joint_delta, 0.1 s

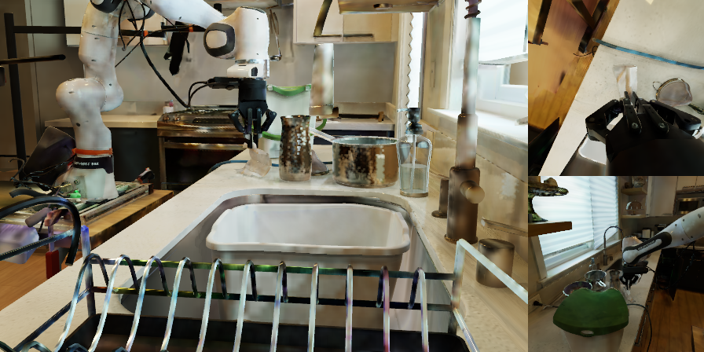R joints -7 12 -12 -109 2 122 36, 579 -184 86, -1 0 -100, 83 56 0, 9. Camera 907 -1489 252, -22 96 -19, 98 22 0

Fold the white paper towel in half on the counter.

R494502500467503537490491
